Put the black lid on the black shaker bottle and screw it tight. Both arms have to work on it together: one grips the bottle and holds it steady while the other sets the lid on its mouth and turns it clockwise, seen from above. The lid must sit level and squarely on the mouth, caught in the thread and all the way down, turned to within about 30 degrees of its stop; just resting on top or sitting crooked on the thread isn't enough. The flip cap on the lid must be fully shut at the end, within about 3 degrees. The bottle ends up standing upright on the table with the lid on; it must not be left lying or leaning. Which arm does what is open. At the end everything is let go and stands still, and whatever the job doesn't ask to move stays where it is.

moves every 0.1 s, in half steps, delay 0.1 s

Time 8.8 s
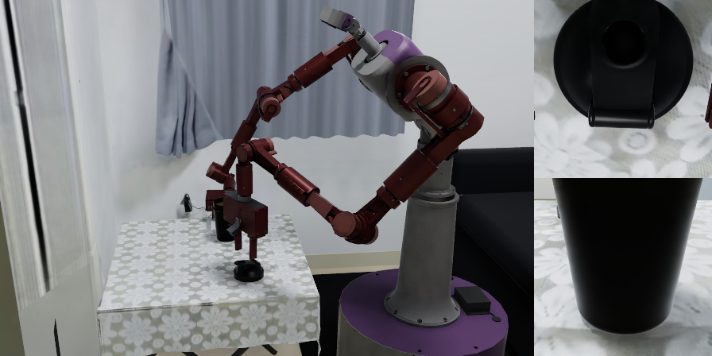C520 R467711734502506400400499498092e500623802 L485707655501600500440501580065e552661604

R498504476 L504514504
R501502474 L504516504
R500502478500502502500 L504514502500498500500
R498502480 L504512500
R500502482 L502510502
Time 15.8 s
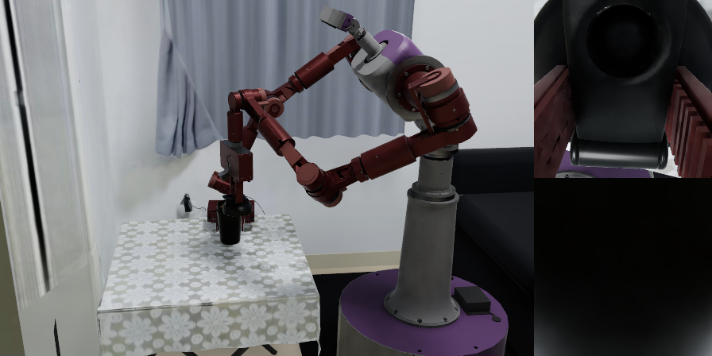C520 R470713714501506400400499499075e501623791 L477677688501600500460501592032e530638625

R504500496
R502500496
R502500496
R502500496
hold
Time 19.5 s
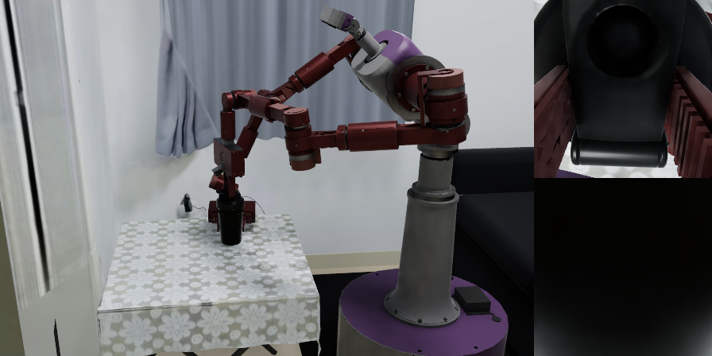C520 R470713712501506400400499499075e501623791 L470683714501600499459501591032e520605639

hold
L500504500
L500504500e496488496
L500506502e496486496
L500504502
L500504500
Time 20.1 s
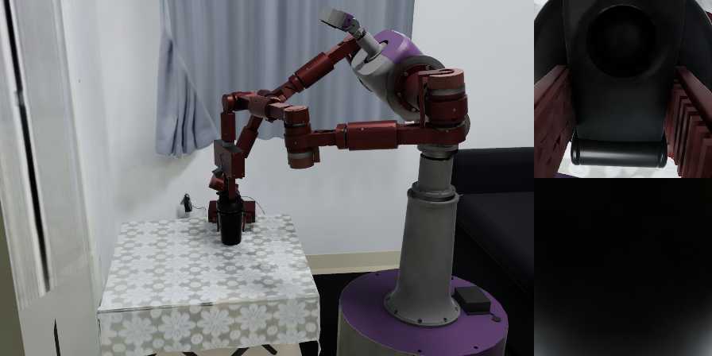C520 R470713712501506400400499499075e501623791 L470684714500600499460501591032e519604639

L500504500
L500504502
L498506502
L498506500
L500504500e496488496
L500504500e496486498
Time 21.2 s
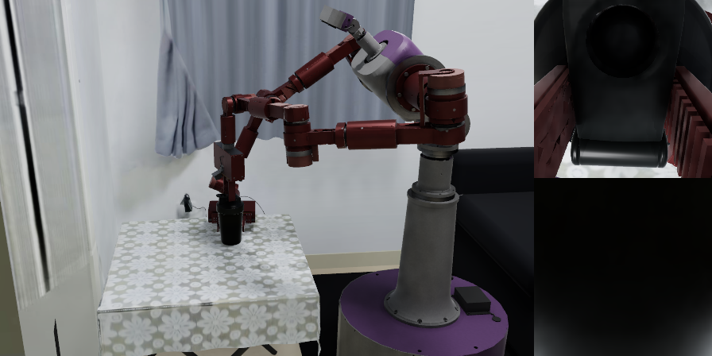C520 R470713712501506400400499499075e501623791 L470686714500600499459501591032e519603639

L500504500
L500504502
L500500500
L500500500
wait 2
L500500502500530500490
L500500502500560500490
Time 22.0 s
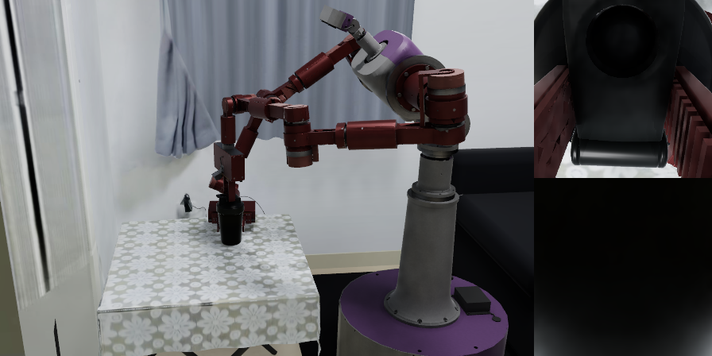C520 R470713713501506400400499499075e501623791 L470687714500600499459501591032e519603639

L500502500500568500490
L500502500500568500490
L500500500500566500490
L500500500500568500490
L500502500500568500490
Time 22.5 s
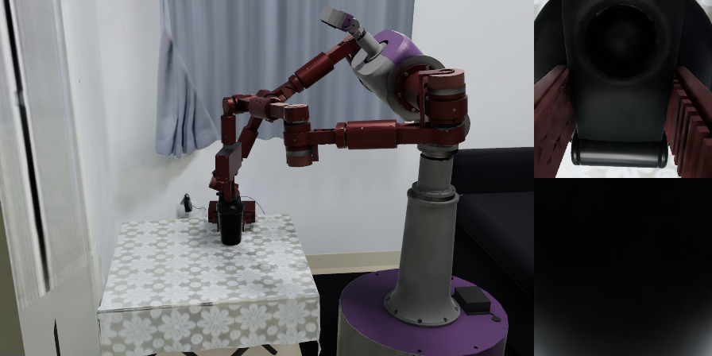C520 R470713712501506400400499499075e501623791 L470687714500600499526501596032e519603639

L500502500500566500490
L500500500500568500490
L498500500500568498490
L498502500500566498490
L500502500500568500490e498488500
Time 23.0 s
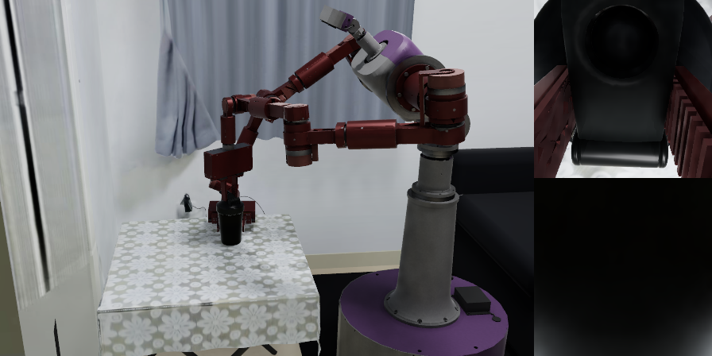C520 R470713712501506400400499499075e501623791 L470687715500600500575500566032e519603639

L500500500500570500490e498488498
L500500500500500500490
L500500500500500500467
L498498500500518500468
L498498500500512500469
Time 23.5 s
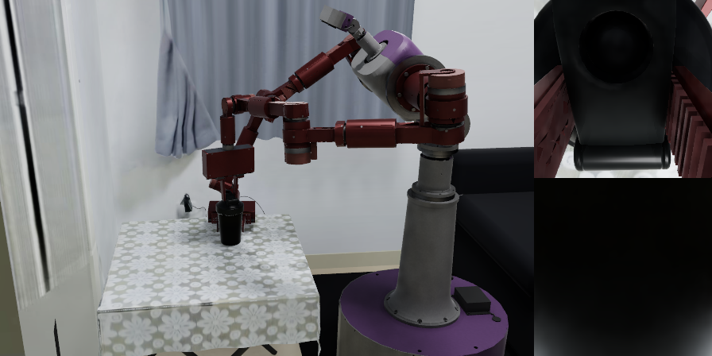C520 R470713712500506400400499500074e501623791 L470687715501600500592499540032e519601639

R500500500500500500518 L500500500500506500524
R500500500500500500519 L500500500500506500524
R500500500500500500512 L500500500500502500516
hold
hold
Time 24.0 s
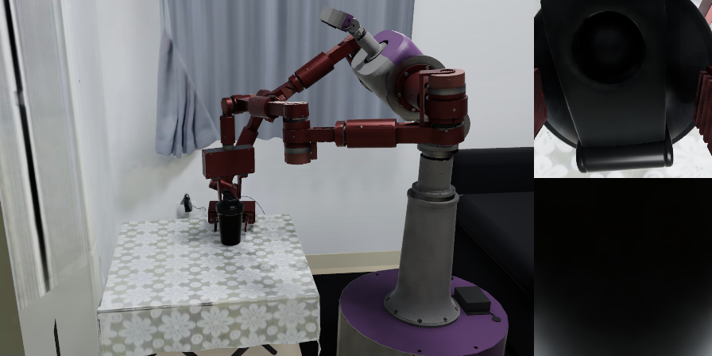C520 R470713712501506400400499499092e500622791 L470687714501600500594499535056e519601639

hold
R500484522 L500474500500500500518
R500466544 L500450500500500500518
R495446566 L499430486500500500524
R496436580 L499420470500500500519
R496436582 L496416463500500502505
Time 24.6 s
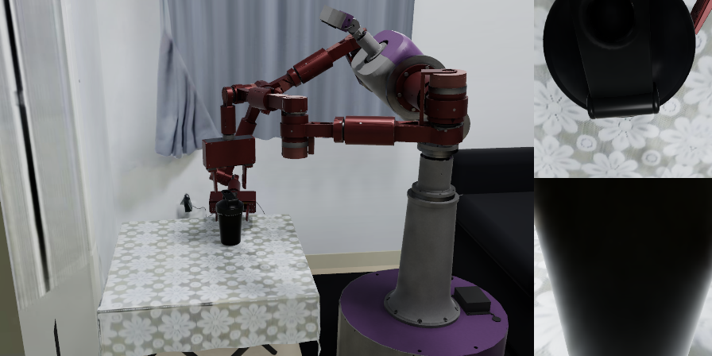C520 R471704722501505400400499499092e497615794 L470676712501600499594500534089e517596636

R496438578 L498416464
R498464544 L498450478
R497490512 L499486494
hold
hold
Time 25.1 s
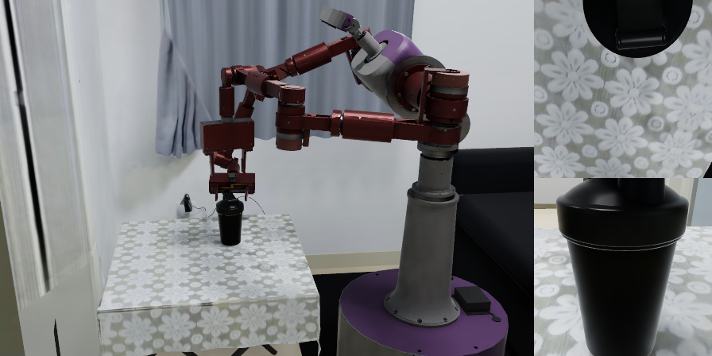C520 R470695735501506400400499499092e494604800 L469663707500600499594500534092e515589629

hold
hold
hold
hold
hold
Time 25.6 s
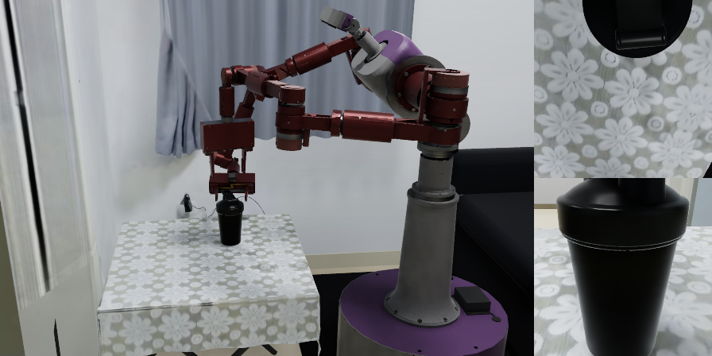C520 R470695735501506400400499499092e494604800 L469663707500600499594500534092e515589629

hold
hold
hold
hold
hold
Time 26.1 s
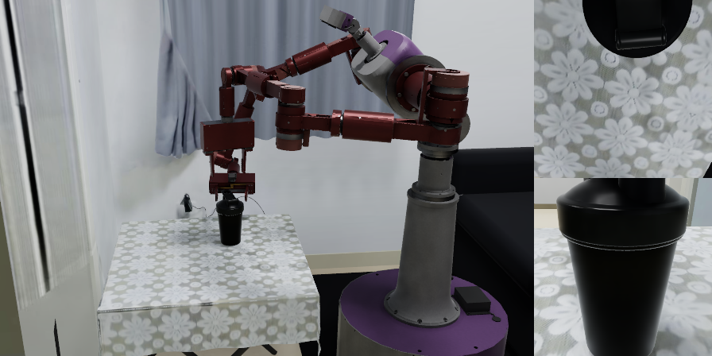C520 R470695735501506400400499499092e494604800 L469663707500600499594500534092e515589629

done
